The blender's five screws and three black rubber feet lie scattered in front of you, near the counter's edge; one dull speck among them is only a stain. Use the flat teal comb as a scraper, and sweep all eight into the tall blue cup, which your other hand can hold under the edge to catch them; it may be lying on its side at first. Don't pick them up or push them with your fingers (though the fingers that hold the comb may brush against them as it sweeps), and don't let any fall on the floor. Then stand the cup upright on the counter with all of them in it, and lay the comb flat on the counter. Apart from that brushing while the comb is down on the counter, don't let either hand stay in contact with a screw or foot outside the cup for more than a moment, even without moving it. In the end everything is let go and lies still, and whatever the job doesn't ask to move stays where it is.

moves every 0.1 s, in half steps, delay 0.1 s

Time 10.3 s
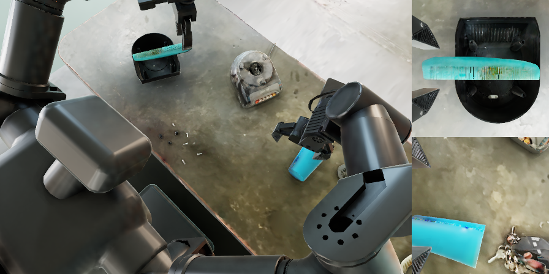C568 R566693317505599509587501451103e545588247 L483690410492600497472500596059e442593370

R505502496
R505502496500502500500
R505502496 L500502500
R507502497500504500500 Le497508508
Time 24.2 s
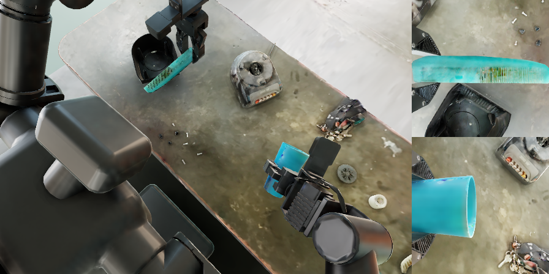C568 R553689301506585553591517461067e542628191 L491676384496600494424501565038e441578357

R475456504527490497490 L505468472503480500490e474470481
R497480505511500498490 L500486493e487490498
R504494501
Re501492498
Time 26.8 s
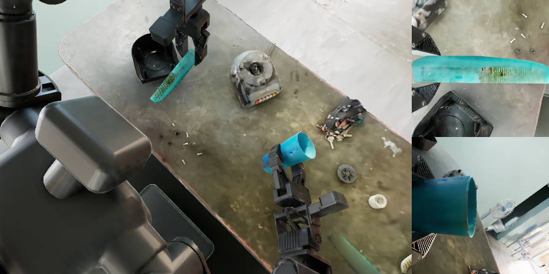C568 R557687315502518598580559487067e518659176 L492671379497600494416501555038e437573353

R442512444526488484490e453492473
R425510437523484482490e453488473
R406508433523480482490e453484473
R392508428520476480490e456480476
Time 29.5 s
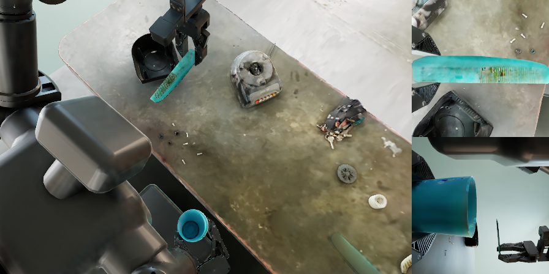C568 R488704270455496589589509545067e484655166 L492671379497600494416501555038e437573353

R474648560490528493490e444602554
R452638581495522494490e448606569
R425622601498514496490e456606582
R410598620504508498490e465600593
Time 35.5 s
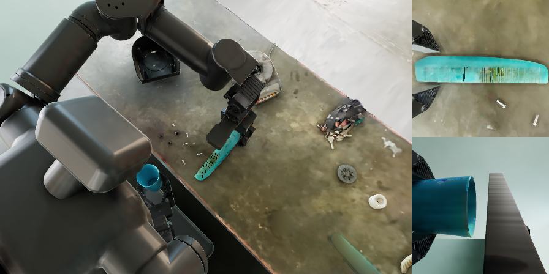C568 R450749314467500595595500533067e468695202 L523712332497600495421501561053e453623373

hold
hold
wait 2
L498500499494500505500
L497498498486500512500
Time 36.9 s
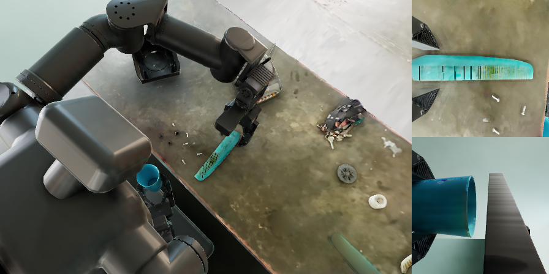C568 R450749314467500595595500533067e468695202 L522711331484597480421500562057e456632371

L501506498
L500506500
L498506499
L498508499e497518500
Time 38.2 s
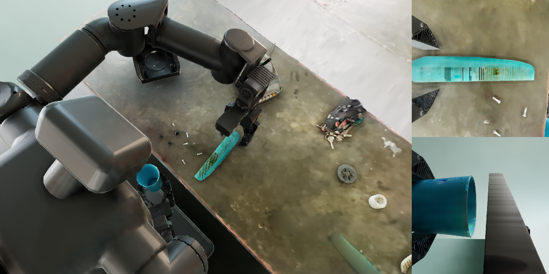C568 R450749314467500595595500533067e468695202 L523712331484597479421500562054e455634371

L500496503500500500460
L499500502500500500463
L499502502500500500463
L500502500500500500463
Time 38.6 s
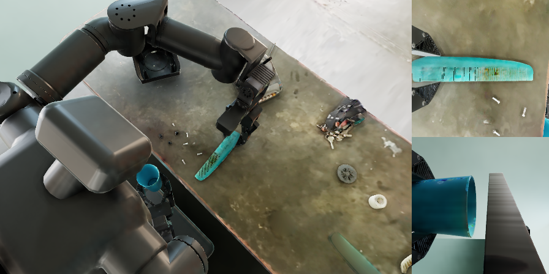C568 R450749314467500595595500533067e468695202 L523711331484597479421501562038e455634371

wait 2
R504500508 L490500507501496498490
R508498516 L480500515502494497490
R510496520 L473500520504492498490
R509496519e528506503 L475502521503492500490
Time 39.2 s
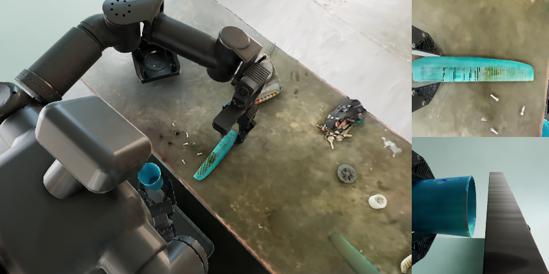C568 R451749316467500595595500533067e469695203 L521711332487597479419502559038e452633374

R507496517e533508502 L475502521503494500490
R502498511 L475500521503492500490
R502498511 L473500520503492500490
R505500511 L473502520503492500490
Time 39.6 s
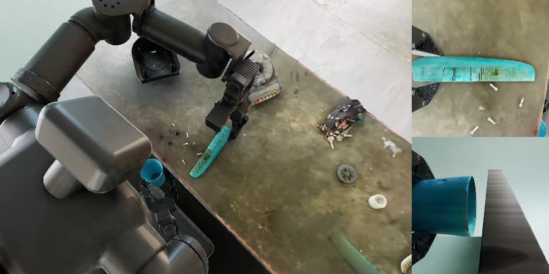C568 R453749319468500595595500532067e473696203 L516711336488597480416501555038e446631379

R506498512 L474502519503492500490
R505498513e522504503 L473500520503494500490
R503498512e525504503 L477500518503494500490
R501500508 L477502518503494500490
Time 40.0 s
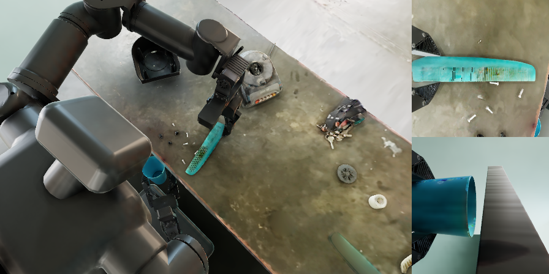C568 R454748321468500595595500532067e475697204 L511711339490598480414501550038e440630382

R503498510 L473502517503494500490
R506498512 L472500519502492501490
R506498512 L473500517502492501490
R506498512 L473502517503492500490
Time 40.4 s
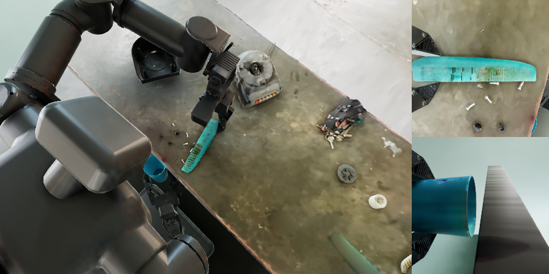C568 R456748323468500595595500532067e477697204 L506711342491598481411501546038e435629385

R503498512e520504507 L471502516501492498490
R502498511e521504505 L474500516502494501490
R499500504 L474502516502494501490
L472502515503494500490
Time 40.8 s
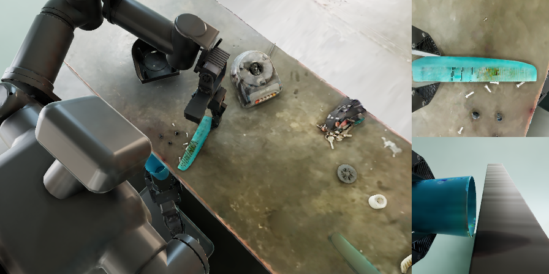C568 R456748325468500595595500532067e479698205 L502711344493598481409501541038e429628388

L470502515503492500490
L470502515503492500490
L470502515502492501490
L470502515502492501490
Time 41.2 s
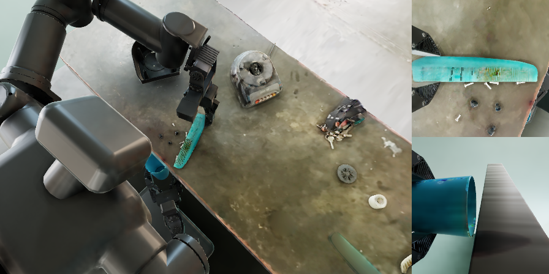C568 R456748325467500595595500533067e480698205 L496711347494598482407501536038e422628390

L473502513502494501490
Re514502500 L473502510502494501490
Re516502502 L470502511503492500490
L467502511503492500490
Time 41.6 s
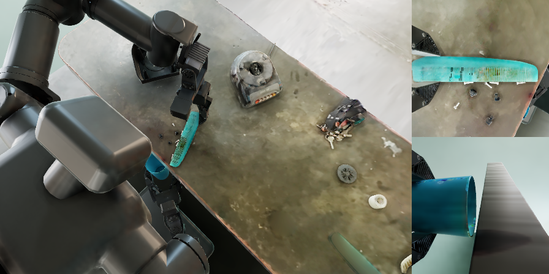C568 R457748325468500595595500532067e481698205 L491711349496598483405501532038e417627391

L467502511502494501490
L467502511502494501490
L469502512502492501490
L473502510502492501490
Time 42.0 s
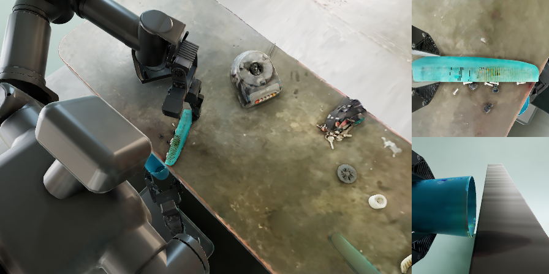C568 R456748325467500595595500533067e481698205 L486711351497599484404501527038e410627392

L473502507502492501490
L470502508502494501490
L467502508502494501490
L467502508502492501490
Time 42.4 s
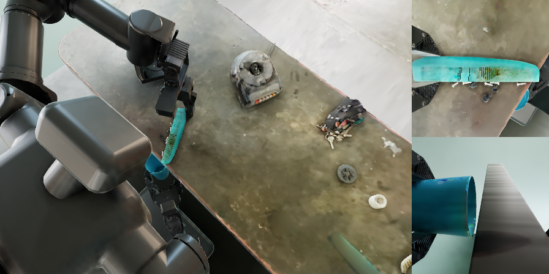C568 R456748325467500595595500533067e482698205 L481711352498599485403501522038e404627392

L465502507502492501490
Re512500501 L465502507502492501490
Re513500502 L471502506502492501490
R490500507 L472502505500494500490
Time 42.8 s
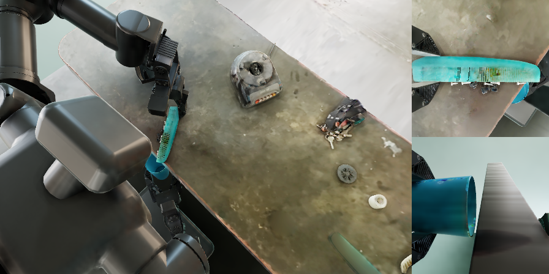C568 R457748325468500595595500532067e482698205 L475711354499599486401501517038e397627392

R484500516 L469502505500494500490
R480498520 L467502506502492501490
R500500500 L500500500500500500490
R500500500 L500500500500500500490
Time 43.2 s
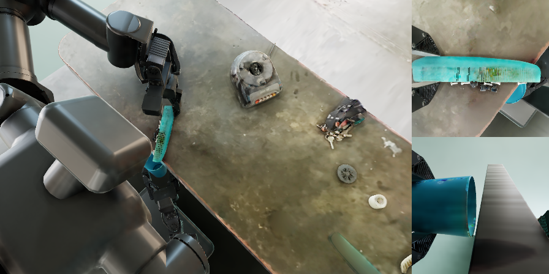C568 R454748328467500595595500533067e482699207 L471711354499599486401501514038e392627391

hold
R498500503 L497500500
hold
hold
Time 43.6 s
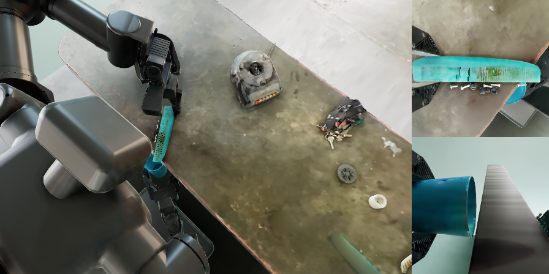C568 R454748327467500594594500533067e482699207 L471711354500599486401501514038e392627391

hold
hold
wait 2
R494502505 L486500502500496500490
R486502512 L475500504500494500490
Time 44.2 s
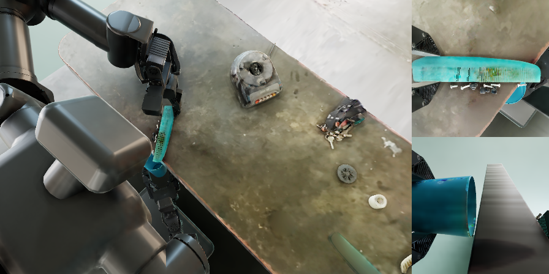C568 R454748328467500595595500533067e482699207 L471711354500599487401501513038e392627391

R480498518 L470500503500494500490
R480496520 L469500502502492501490
R482498519 L469500502500492503490
R482498519 L470500501499494502490
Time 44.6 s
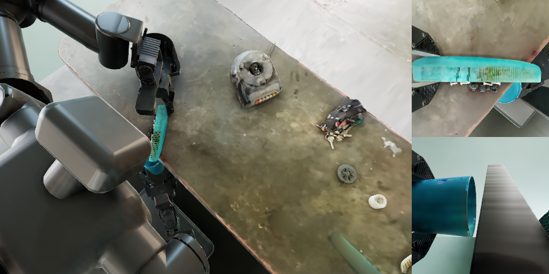C568 R451748331467500595595500533067e480700209 L465711355500599487400501508038e386628390

R484498516e508506513 L474500501500494500490
R483498517e508506516 L474500501500494500490
R479500519 L473498500500494500490
R478500521 L472500502500492500490
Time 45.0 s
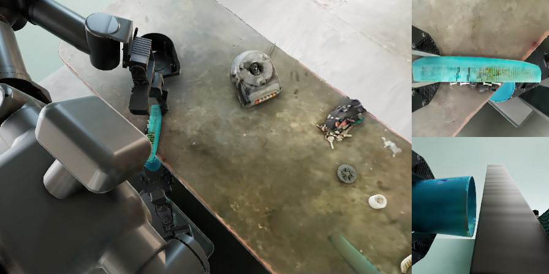C568 R448748334468500595595500532067e480701212 L460711356500599487400501504038e379629388

R477496523 L472500502500492500490
R479498522 L472500502500492500490
R478496524e507506522 L473500500500492500490
R484498516e513506517 L481498499
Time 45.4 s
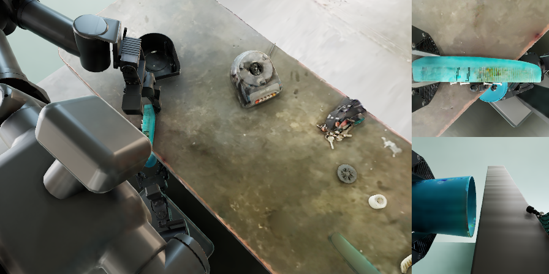C568 R443748339468500595595500532067e478702215 L454711356501599488400501498038e372630386

R481498513 L481500499500496500490
R481502516 L480500500500496500490
R478496524 L477500498500494500490
R478496524 L477498498500494500490
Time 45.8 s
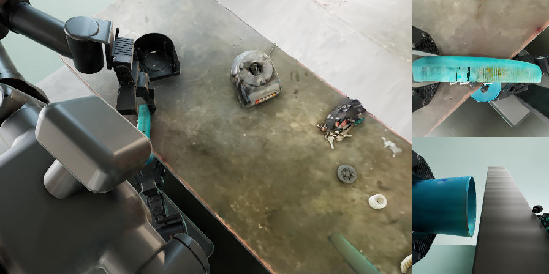C568 R440748342468500595595500532067e479702219 L450711356502599488400501495038e367631383

R478498524e507506525 L477498498500494500490
R477498523e510506527 L477500501500494500490
R482496514 L486500500
R482496514 L487500498500496500490
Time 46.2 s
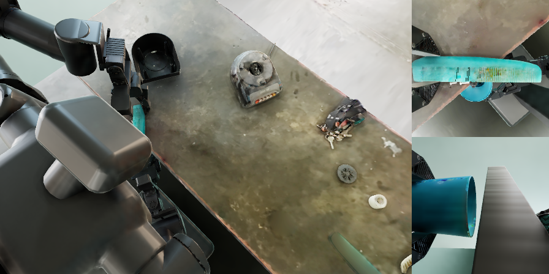C568 R436748346468500595595500532067e479703223 L446711356502599488400501491038e362633380

R480498520 L482500497
R477496523 L480500498500494500490
R478496524e506504529 L480500498500494500490
R477498523e510504531 L480500498500494500490
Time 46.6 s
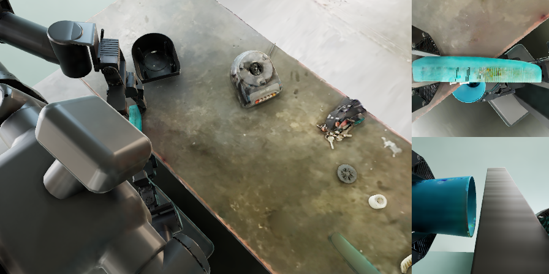C568 R432748350468500595595501532067e477704227 L442711356502599488401501488038e357634377

R472496522 L480500498
R481496516 L487500498
R493496507 L482500497500494500490
L473500496500492500490
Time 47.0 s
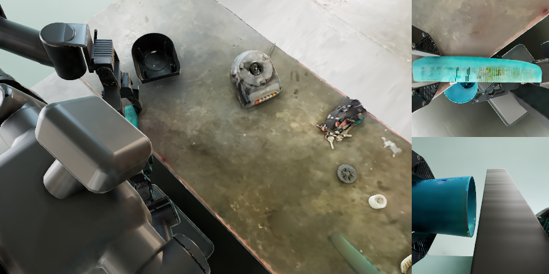C568 R429748353468500595595500532067e478704231 L439711355502599489401501485038e353635373

Re517502510 L479500495
Re520502510 L492494497
R496498499 L498488499
R503500490 L509488504500492500490
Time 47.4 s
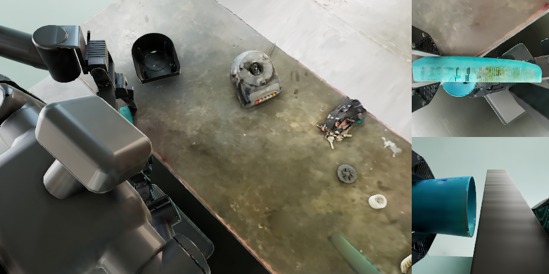C568 R428748353467500594594500533067e480704232 L435711354502599488402500482038e350636370

R506500477 L517492507501484498490
R508502469 L523494506503484500490
R505502476 L517496504503488500490
R503502478e523500492 L518496503501490498490
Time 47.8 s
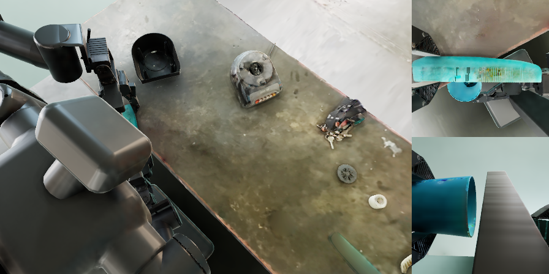C568 R429748349467500594594500533067e481704229 L438710355503599489404500471038e352635372

R506500475e527498490 L518498503501486498490
R503500472 L520496507501486498490
R505500476 L517496504501488498490
R503500478 L517496507501488498490
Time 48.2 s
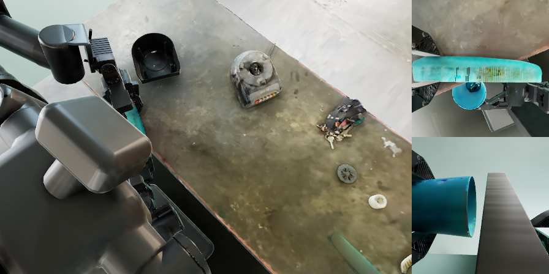C568 R430748345467500595595500533067e484704226 L441710356504599489408500460038e357634376

R501502478 L515496503501490498490
R500502480 L515496506503490500490
R501502481 L513496502501492498490
R503500482 L515496503501494498490
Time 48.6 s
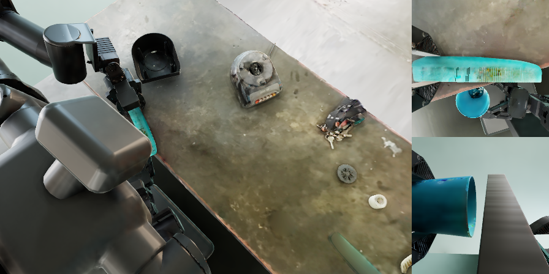C568 R431748341467500594594500533067e485704224 L443710357505599490412500452038e361632379

R502500484 L512496504501494498490
R499500487e517500500 L511496505501496498490
R501502488e518500503 L509498504501494498490
R503500490 L509500504501494498490
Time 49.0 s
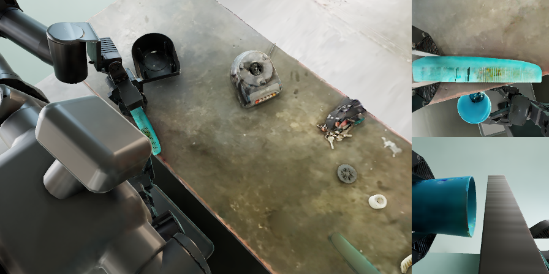C568 R431748338467500595595500533067e486703222 L444710357506599490414500448038e363631381

R504500491 L509500504501496498490
R503502490 L508500503500496500490
R501502491 L508500503
R500502490 L508500503501496498490
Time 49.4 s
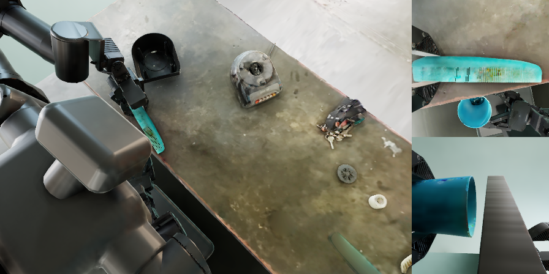C568 R431748337467499594594500533067e487703221 L445710357506599490416500445038e365630382

R500502490 L506500502
R501502491 L507500500500498500490
R501502491 L507500500
R501502491 L508500503501498498490
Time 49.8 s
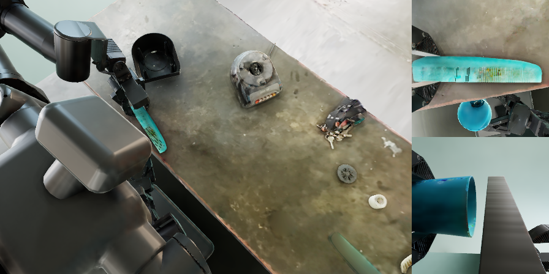C568 R431748336467500594594500533067e488703221 L446711357506599490418500443038e367630383

R501500491 L506500502501496498490
R501500491 L504500501
R500502493 L506500502501498498490
R500502493 L506500502
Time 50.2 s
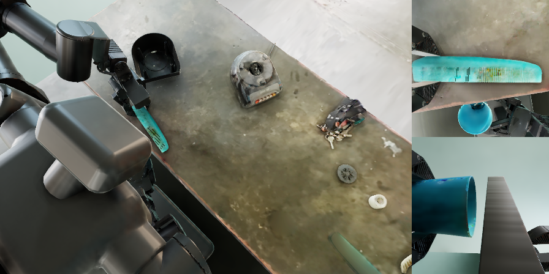C568 R432748335467499594594500533067e488703220 L447711358507599491419500441038e368630384

R500502490 L506498502500496500490
R500502490 L506500502
R500502493e515500503 L508500503
R502500494e515500506 L504500501
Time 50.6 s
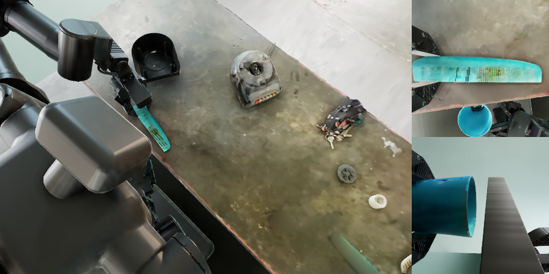C568 R432748334467500595595500533067e488703219 L447711358507599491420500439038e370629384

R502500497 L503500502
hold
Le505492503
R503502500 Le506492502
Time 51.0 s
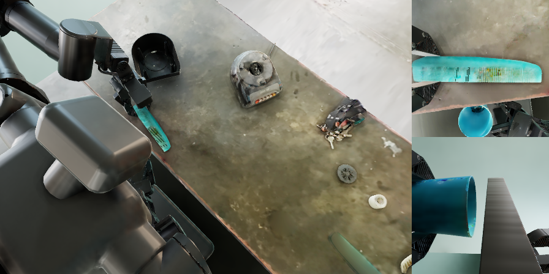C568 R431748334467499594594500533067e489702220 L448711358507599491420500439038e370629384

L503498502
hold
hold
hold
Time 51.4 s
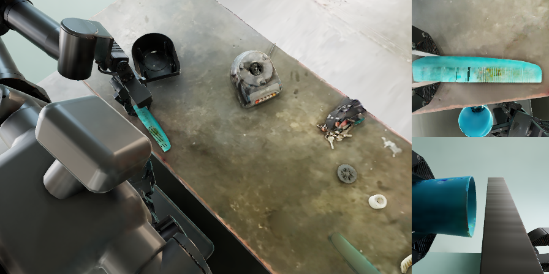C568 R432748333467500595595500533067e491702219 L448711358507599491420500439038e370628384

hold
R526472474
R552442448
R562430434
R561428435
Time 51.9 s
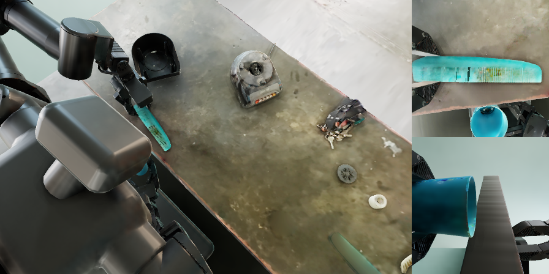C568 R438741327467500595595500533067e498698210 L448711358507599491421500439038e370628385

R561428435
R563430437
R561430438
R561428438
